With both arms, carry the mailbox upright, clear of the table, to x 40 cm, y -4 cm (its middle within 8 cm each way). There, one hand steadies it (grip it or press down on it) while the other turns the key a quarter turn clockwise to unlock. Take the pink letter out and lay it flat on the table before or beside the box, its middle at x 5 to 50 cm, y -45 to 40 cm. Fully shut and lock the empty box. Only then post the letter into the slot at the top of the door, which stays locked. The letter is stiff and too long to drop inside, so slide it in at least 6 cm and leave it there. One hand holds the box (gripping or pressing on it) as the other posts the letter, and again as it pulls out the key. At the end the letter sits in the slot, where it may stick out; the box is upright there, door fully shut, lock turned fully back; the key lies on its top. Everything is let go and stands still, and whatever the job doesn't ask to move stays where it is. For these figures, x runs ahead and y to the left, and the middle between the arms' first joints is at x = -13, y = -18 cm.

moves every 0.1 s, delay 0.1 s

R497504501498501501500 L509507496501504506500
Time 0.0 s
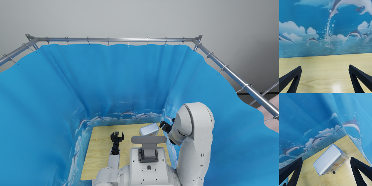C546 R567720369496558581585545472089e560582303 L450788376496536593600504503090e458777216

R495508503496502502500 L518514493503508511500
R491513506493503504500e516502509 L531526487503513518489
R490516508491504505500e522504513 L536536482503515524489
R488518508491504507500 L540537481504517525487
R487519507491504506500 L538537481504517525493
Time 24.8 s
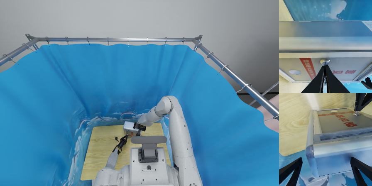C546 R508788388489597522404484521090e558637360 L473822382550500587501400499005e431779235

R502502497 L501501501503501520497
R502502497 L500501500505501530496
R502502497 L500501499505501533497
R501502497 L500501499505500533497
R501502496 L500501499505500533497
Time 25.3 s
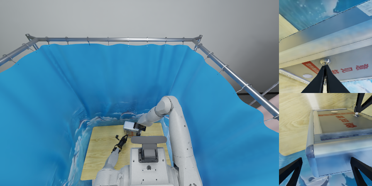C546 R508788388489597522404484521090e558637360 L474822383546518587550414491005e426777235

R501502497 L500501499505500533497
R501502497 L499501499505501533497
R501502496 L499502498505501533496
R502502496 L499502498505500533496
R501502497 L499502499505500533496
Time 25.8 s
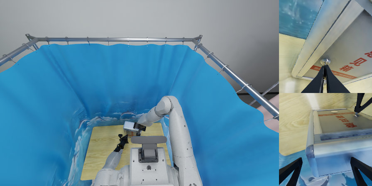C546 R508788388489597522404484521090e558637360 L474822383530533590590459485005e420775236

R501502497 L498502500505500533496
R501502497 L498503499504500533496
R501502496 L498503499504500530496
R501502497 L498502500504500527496
R501502497 L497502500502499516496
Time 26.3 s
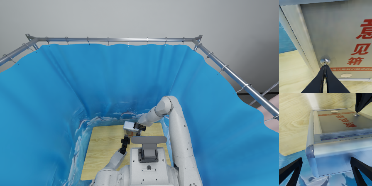C546 R508788388489597522404484521090e558637360 L473822382509536593598515485005e418775239

R501502497 L498503498500498506496
R501502497 L499504491498493499496
R501502497 L497504485498488496496
R501502497 L499502477499482493496
R501502496 L502502472499479492496
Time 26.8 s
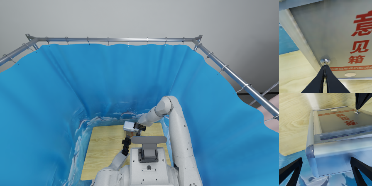C546 R508788388489597522404484521090e558637360 L473822378496536593599515498005e424776236

R501502496 L504503473499479492496
R501502497 L506503476500481492496
R501502497 L504503488500491494496e534502481
R501502496 L500502499500501496496e515500489
R501502497 L500502502499503498496
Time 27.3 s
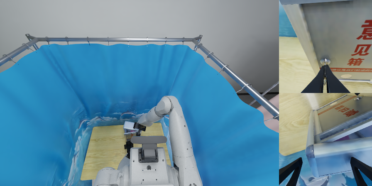C546 R508788388489597522404484521090e558637360 L475822370479536591598504521005e440779226

R501502497 L500504498
R501502497 L500503498
R501502496 L500503499
R501502496 L500503499
R501502497 L500503499
R501502497 L500503499
R501502497 L500503499
R501502497 L500502499
R501502497
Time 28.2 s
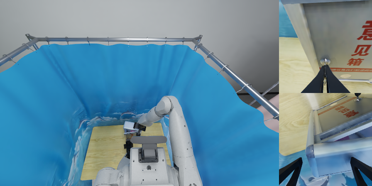C546 R508788388489597522404484521090e558637360 L475822371480537591598504520005e441778225

R501502497
R501502497
R501502497
R501502497 L500501500500500500515
R502503497 L500501500500500500515
R502503496 L501497494500500500513
R502503496 L503489489
R502503496 L503487480504501498500e503491476
R502503496 L502488474505502497500e500487471
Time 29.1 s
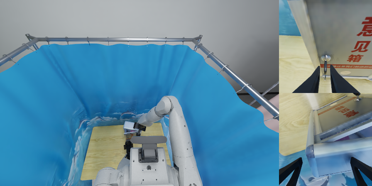C546 R508788388489597522404484521090e558637360 L475821367481537591598503519020e439777222

R502503496 L491494478505508498500
R502503496 L489496490504509500500
R502503496 L475497496505511502500
R502503496 L481494500505508501500
R502503496 L483501503505514500489
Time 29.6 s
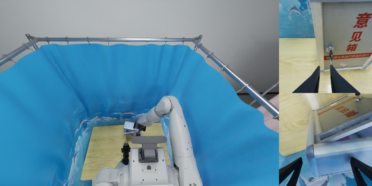C546 R508788388489597522404484521090e558637360 L470820361496531595600501504020e428770216

R502503496 L485505506505515499489
R502503496 L477509511506520501500
R502503496 L475506512506516502500
R502503496 L479506524507522500495
R502503496 L489504521506518499495
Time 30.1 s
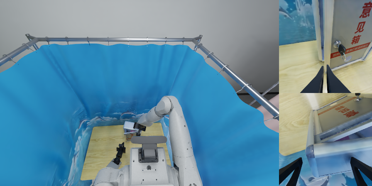C546 R508788388489597522404484521090e558637360 L464826363529524593596497471000e411766223

R502503496 L487505528506518500500
R502503496 L493501523506517499500
R502503496 L497508522505518499500
R502503496 L499502521506515499500e497506529
R502503496 L501502523506516499500
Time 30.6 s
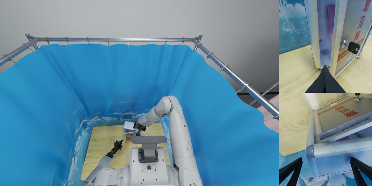C546 R508788388489597522404484521090e558637360 L460831373557518581582499443000e403766239

R502503496 L502499520505515498500
R502503496 L515502507504515498500
R502503496 L530499495505517497500
R502503496 L533499478504508498500
R502503496 L526498472503496499500
